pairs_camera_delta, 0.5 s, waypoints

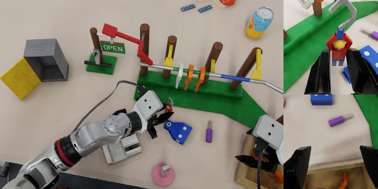R 245 120 587, -54 4 84, 54 -75 38, 66. L 70 42 659, 82 -23 53, 49 77 -42, 19. Camera 662, 0 -46 -89

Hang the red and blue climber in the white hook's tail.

R: position x=+0 y=+1 z=+0 rotation rx=-0.1 ry=+0.1 rz=+0.0 grip=+1 | L: position x=+21 y=-10 z=+6 rotation rx=+1.7 ry=-0.2 rz=-2.0 grip=-14
